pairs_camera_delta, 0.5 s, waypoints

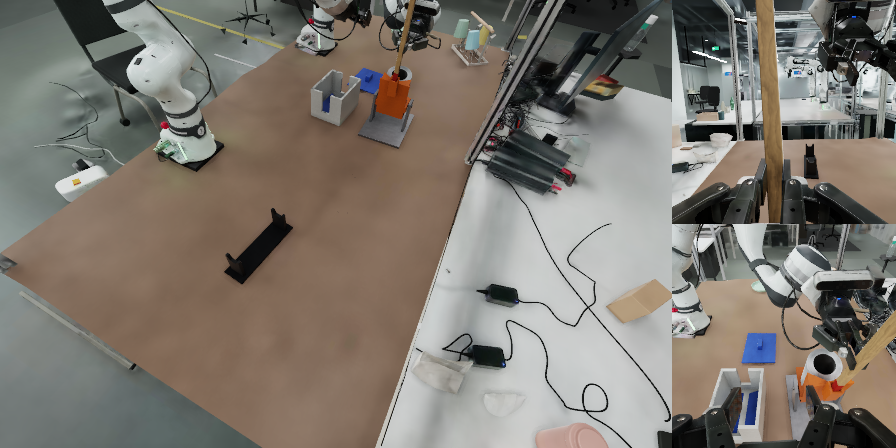R 57 -625 929, 33 -27 91, 89 40 -21, 64. L 225 -597 1025, -46 71 -53, -89 -40 22, 17. Camera 861, 7 -57 -82

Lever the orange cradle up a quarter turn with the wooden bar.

R: position x=+21 y=+0 z=-17 rotation rx=+22.2 ry=+9.5 rz=-5.8 grip=+3 | L: position x=+23 y=-59 z=+24 rotation rx=-9.9 ry=-5.9 rz=+1.3 grip=-17
